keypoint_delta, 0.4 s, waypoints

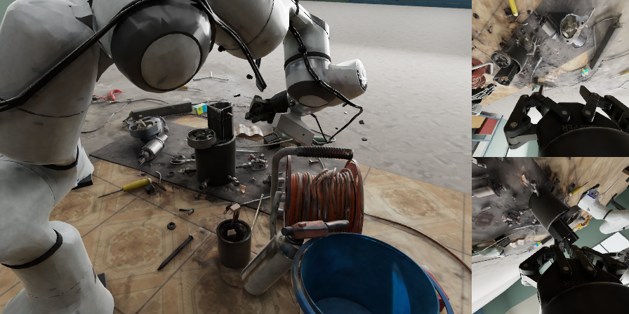R 46 390 842, -64 54 55, -75 -58 -30, 22. L -287 250 1101, 42 89 18, -43 3 90, 88. Camera 639, 0 53 85, 100 0 0

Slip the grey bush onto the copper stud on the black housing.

R483499495469460503503488509
